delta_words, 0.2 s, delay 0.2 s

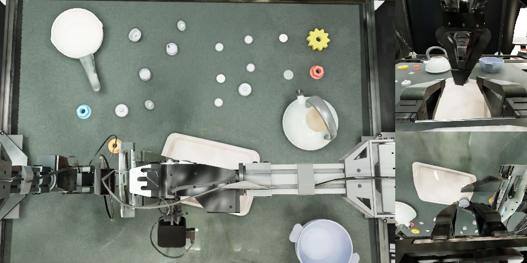R -21 747 -4, 0 100 0, -100 0 0, 25. L -26 760 -6, 100 -8 1, 1 0 -100, 51. Camera 856, 3 99 11, 100 -3 0

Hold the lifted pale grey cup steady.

R up 1 tipaway 0 close 25 L right 0 tipaway 0 close 36
